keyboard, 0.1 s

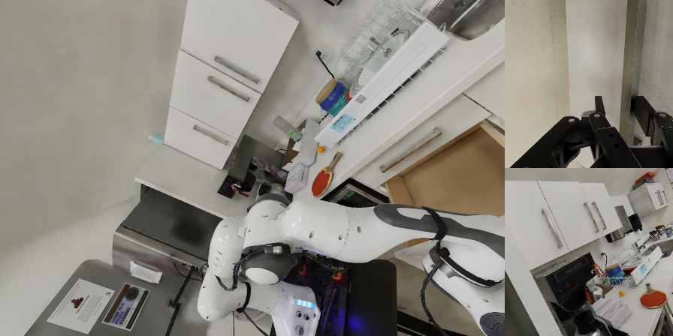R -24 787 415, 30 75 59, 34 -66 67, 36. Camera 512, -30 16 94, 46 89 0

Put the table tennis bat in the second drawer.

> a3 r12 s6
